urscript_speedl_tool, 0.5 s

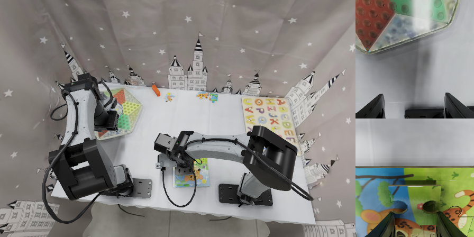R 25 803 210, 2 100 0, -4 0 100, 38. L -266 696 325, 0 100 -2, 100 0 -6, 55. Camera 827, 0 88 47, 100 0 0

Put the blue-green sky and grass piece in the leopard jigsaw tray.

speedl(in_tool([-0.003, -0.006, 0.005, 0.00, 0.00, 0.00]), a=5) # right
rq_move(165) # right
speedl(in_tool([0.000, 0.000, 0.000, 0.00, 0.00, 0.00]), a=5) # left
rq_move(113) # left
